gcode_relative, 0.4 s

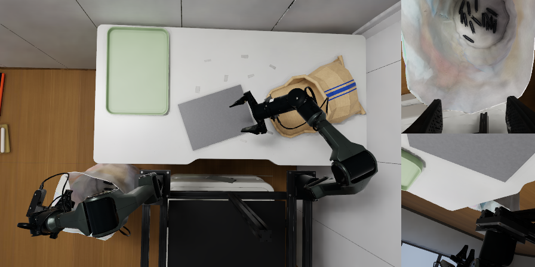R 258 -6 174, -19 73 -66, -83 -48 -29, 99. L -99 619 121, -11 10 -99, 96 -24 -13, 43. Camera 160 190 1116, 4 -6 -100, 2 -100 6

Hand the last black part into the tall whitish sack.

M2
